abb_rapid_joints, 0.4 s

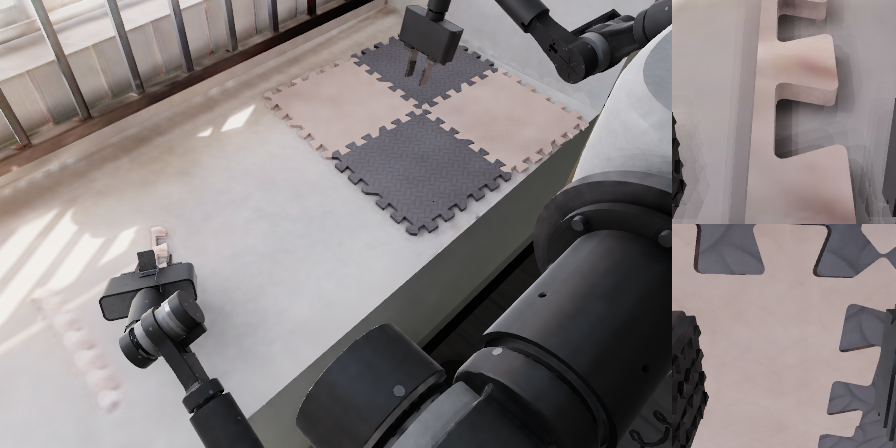R joints -47 77 94 -62 22 108 88, 651 -373 82, 0 25 -97, -100 5 1, 39. L joints -90 -89 95 -105 -26 50 29, 629 364 31, 77 -40 -50, -47 -88 -1, 46. Camera -9 509 832, 47 -44 -77, -68 -73 0
T_ROB_R: MoveAbsJ [-47.1,76.8,93.5,-62.3,22.5,107.8,87.6], vmax, fine, tool0;
T_ROB_R: g_MoveTo 39.0;
T_ROB_L: MoveAbsJ [-90.4,-89.0,95.0,-105.2,-26.4,50.4,28.9], vmax, fine, tool0;
T_ROB_L: g_MoveTo 46.2;

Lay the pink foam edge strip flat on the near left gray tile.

T_ROB_R: MoveAbsJ [-47.7,76.8,93.7,-62.9,22.5,107.4,88.2], vmax, fine, tool0;
T_ROB_R: g_MoveTo 38.9;
T_ROB_L: MoveAbsJ [-90.6,-88.9,95.0,-104.3,-27.4,49.5,29.5], vmax, fine, tool0;
T_ROB_L: g_MoveTo 46.3;
